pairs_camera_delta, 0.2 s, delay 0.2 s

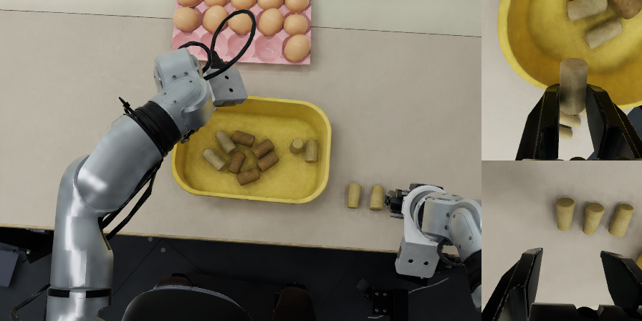R 248 60 826, 5 -3 100, -99 -13 4, 48. L -81 -55 854, -1 32 95, 31 90 -30, 18. Camera 904, 0 -25 -97

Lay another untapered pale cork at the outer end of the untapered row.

R: position x=-17 y=-16 z=-9 rotation rx=-0.5 ry=+1.3 rz=+9.7 grip=+2 | L: position x=-33 y=+8 z=-3 rotation rx=+0.8 ry=+2.6 rz=+20.5 grip=-13
